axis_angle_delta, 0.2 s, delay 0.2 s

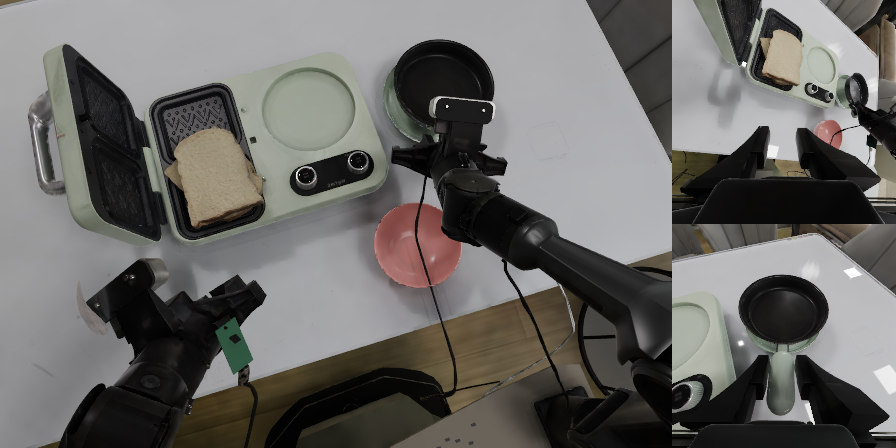R 431 -235 96, 65 -25 -72, -39 -92 -3, 29. L 278 114 216, 50 -25 -83, 19 -90 38, 30. Camera 175 12 763, 26 -8 -96, -29 -96 1

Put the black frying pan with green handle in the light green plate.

right position: 0.2 -0.1 -0.4; rotation: -0.98 -0.01 0.18 2.1; gripper: 0.0
left gripper: 3.0
